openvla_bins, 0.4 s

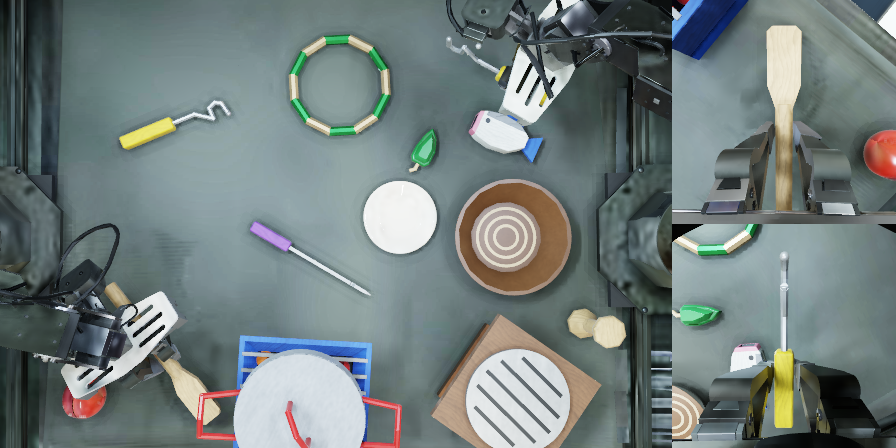R 222 -186 764, -16 -6 99, 48 -88 3, 17. L -222 179 788, 22 29 93, -78 63 -2, 17. Camera 844, 1 -3 -100

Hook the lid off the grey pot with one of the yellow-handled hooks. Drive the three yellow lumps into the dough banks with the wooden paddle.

118 145 97 127 128 109 0 127 128 118 137 138 152 0
